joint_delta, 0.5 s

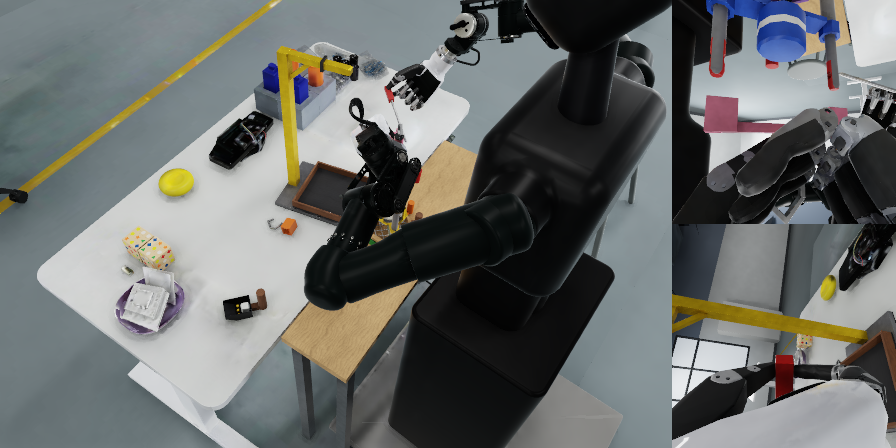R joints 65 -46 16 78 31 -25 -42, 487 -190 246, 61 79 -11, 11 -22 -97, 13, tips -15 127 190, -16 168 199, -26 128 150, -48 134 143, -69 139 137. L joints -55 38 -33 -123 63 -9 44, 315 3 307, -32 -80 -51, 92 -38 2, 19, tips 57 136 191, 60 177 200, 60 135 146, 80 139 136, 101 145 128. Camera -145 775 1143, 40 -48 -78, -77 -64 0

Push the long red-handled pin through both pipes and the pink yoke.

R519510460471608520523487i500500500 L500500500500500500500481t500500500i500500500
